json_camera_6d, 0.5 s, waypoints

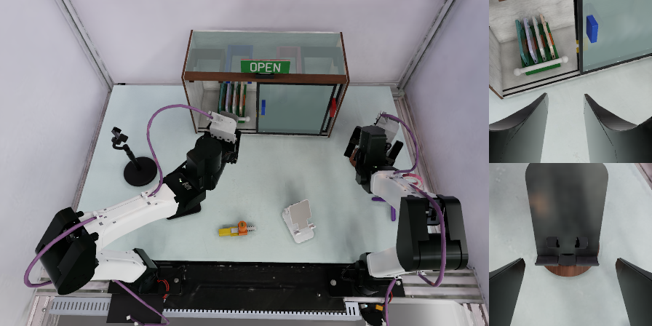R 392 -34 1006, 43 -40 81, 88 40 -27, 86. L -37 -77 871, 31 -74 60, 95 30 -12, 34. Camera 955, -2 -51 -86
{"right": {"position": [0.392, -0.034, 1.006], "rotation": [0.212, -0.827, -0.520, 0.878, 0.395, -0.271], "gripper": 0.086}, "left": {"position": [-0.037, -0.077, 0.871], "rotation": [0.089, -0.604, -0.792, 0.948, 0.295, -0.118], "gripper": 0.034}}

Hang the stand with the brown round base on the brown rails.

{"right": {"position": [0.405, -0.056, 1.026], "rotation": [0.212, -0.814, -0.541, 0.878, 0.402, -0.261], "gripper": 0.086}, "left": {"position": [-0.036, -0.079, 0.868], "rotation": [0.081, -0.599, -0.797, 0.948, 0.292, -0.123], "gripper": 0.034}}
